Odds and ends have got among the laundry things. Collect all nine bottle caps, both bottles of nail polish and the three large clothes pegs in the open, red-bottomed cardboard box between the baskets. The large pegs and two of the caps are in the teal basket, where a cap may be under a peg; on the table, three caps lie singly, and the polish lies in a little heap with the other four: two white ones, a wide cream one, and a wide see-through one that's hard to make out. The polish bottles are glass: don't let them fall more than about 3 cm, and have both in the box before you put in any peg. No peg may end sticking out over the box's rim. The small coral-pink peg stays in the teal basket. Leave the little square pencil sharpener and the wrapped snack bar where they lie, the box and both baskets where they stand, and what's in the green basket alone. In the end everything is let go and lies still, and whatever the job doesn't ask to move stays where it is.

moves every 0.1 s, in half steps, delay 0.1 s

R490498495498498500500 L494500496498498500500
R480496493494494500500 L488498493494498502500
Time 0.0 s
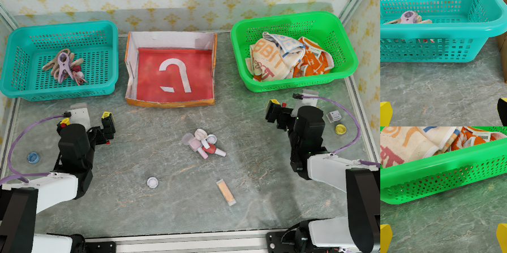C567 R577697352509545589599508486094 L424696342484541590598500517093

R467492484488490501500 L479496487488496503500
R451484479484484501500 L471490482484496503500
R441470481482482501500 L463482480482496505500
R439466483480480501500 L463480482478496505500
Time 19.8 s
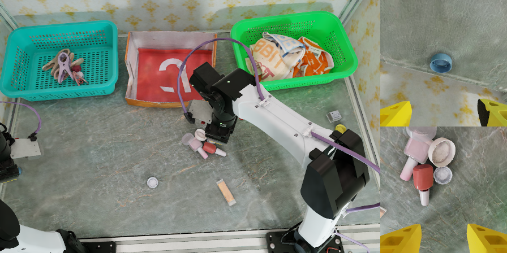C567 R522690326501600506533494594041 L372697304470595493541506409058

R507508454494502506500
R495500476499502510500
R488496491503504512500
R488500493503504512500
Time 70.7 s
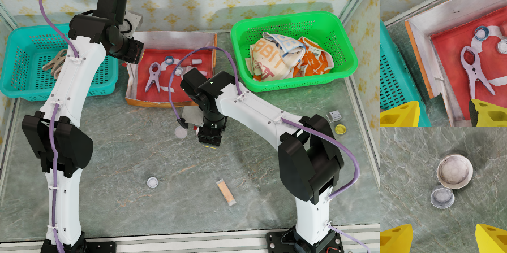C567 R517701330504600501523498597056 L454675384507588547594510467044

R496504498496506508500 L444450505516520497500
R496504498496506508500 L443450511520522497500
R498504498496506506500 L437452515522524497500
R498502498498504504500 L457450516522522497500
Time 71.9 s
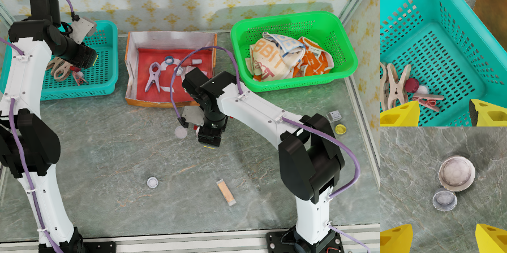C567 R517702330502600499526500597056 L420680385512588546588512454044

L451480523522518501500
L449492525522520501500
L442502529522520501500
L454506528518518501500
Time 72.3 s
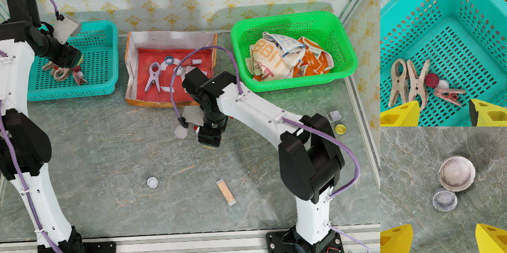C567 R517702329502600499526500597056 L410679386513586550586516451044

L458516528516516501500
L470516528514516501500
L474504531518514501500
L478496531518514499500
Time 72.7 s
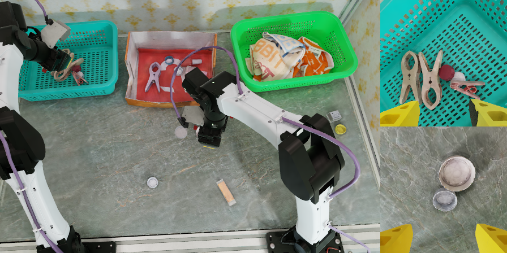C567 R517702329502600499526500597056 L400683387513585551584518448044

L478490531520512499500
L482490529518510499500
L486490527516510499500
L490490528516510499500
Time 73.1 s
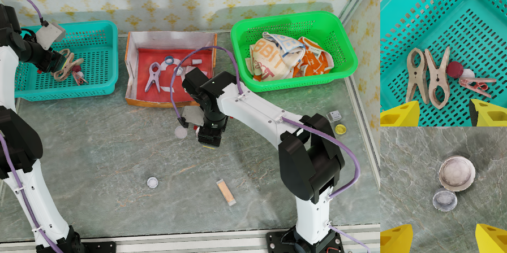C567 R517702329502600499526500597056 L396684387514584552583519447044

L488490527516510499500
L489492525516510499500
L491488526516508501500
L497486524516508499500
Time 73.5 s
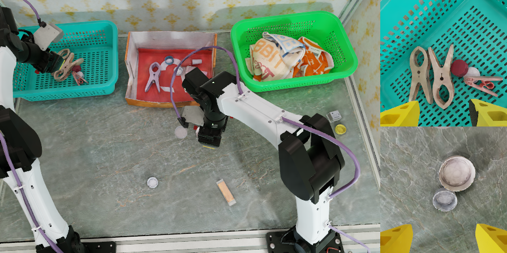C567 R517702329502600499526500597056 L393686388514584553582520447044

L503484524516508499500
L503484524514508499500
L503486522514508499500
L505486522514508499500
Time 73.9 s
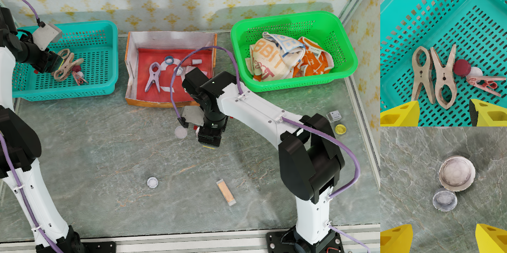C567 R517702329502600499526500597056 L393686388514583554582521447044

L505486520512508499500
L505486520512508499500
L505486520512508499500
L505488520512508499500
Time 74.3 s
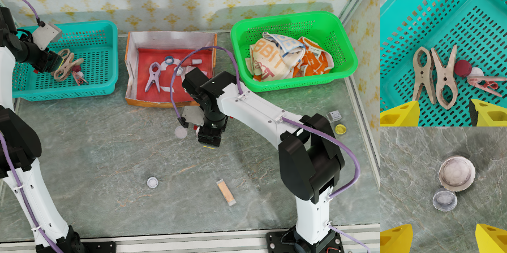C567 R517702329502600499526500597056 L393685389514583554582521446044

L505490518512508499500
L503490518512506499500
L503490516510506499500
L503492514510504499500
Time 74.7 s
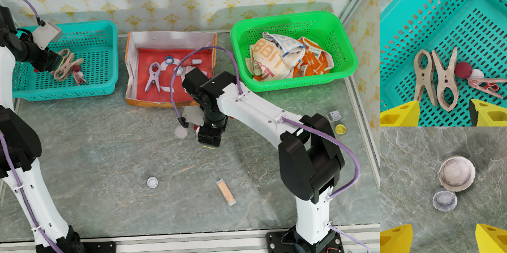C567 R517702329502600499526500597056 L393685389514582555581522446044

L503492514508504498500
L503492514508504498500
L503492512508504498500
L503492512508504498500
L503492512508504498500
L503492512508504498500
L503492512508504498500
L501494510508504498500
L502496508506502498500
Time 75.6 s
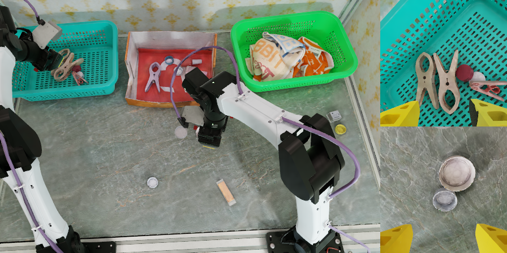C567 R517702329502600499526500597056 L393684390515581556581522446044

hold
hold
L500504498
L500506496
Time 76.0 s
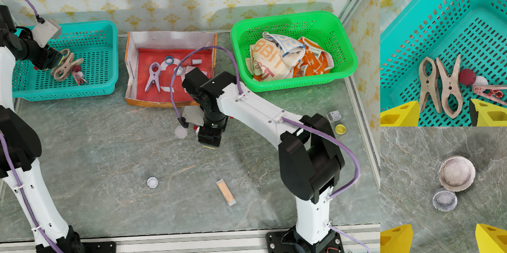C567 R517702329502600499526500597056 L393683392516580558580524445044

L498504496
hold
L498494498
L500494500
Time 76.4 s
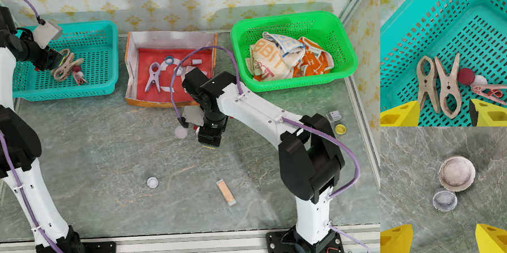C567 R517702329502600499526500597056 L393685391516580558580523445044

L500496500
L500494500
R500510500500508500500 L495516510
R502520500500516500500 L489536519500502500500
R502526500500522500500 L484554527
R500526502502524502500 L482564529500504500500
R498524506502524502500 L485552525
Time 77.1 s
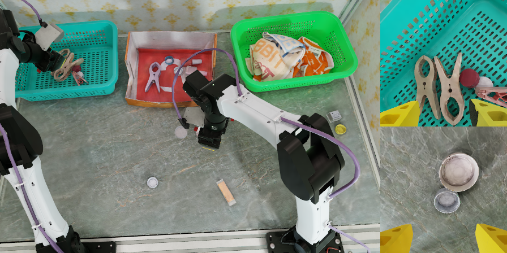C567 R518704329502600499531501595056 L392691393517581556580522445044

R498522508502524502500 L489532523504504502500
R498520508502524502500 L493516522506504504500
R500524506500524500500 L497512516504502502500
R500526504500522500500 L497514510
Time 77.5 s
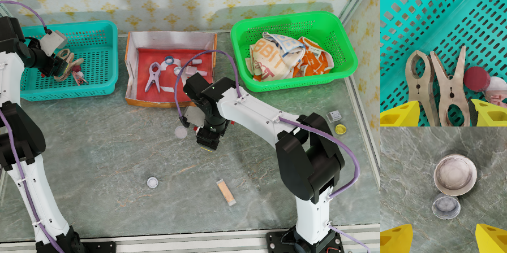C567 R518707329501600500541500591056 L391699395518581555580521443044

R500528506500522500500 L500516508500502500500
R500534504498518500500 L500522504
R500536504498516500500 L500528502496502500500
R502540504498510500500 L500526502
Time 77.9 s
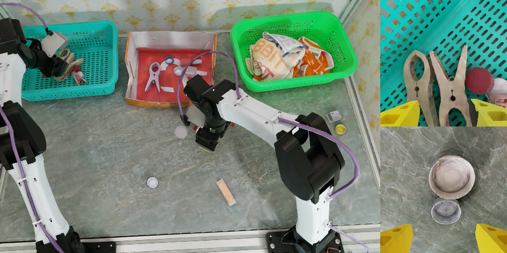C567 R518708329501600500548499588056 L391701396518581555580521443044

R502544502498508498500 L500526500496500500500
R502538504496504498500 L500518502
R500538504 L500514500
R502540504 L500510500
